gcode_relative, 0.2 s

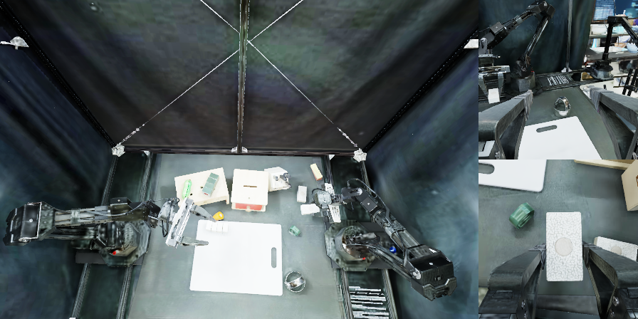R 126 -300 102, -4 63 -78, 100 9 3, 35. L -15 88 323, -28 -96 5, -96 29 6, 61. Camera -168 8 1128, 45 -1 -89, 2 -100 2

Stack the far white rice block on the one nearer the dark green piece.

T1 G91 G1 X9.0 Y-14.2 Z-7.3 A-0.4 B0.3 C-0.2 S23.8
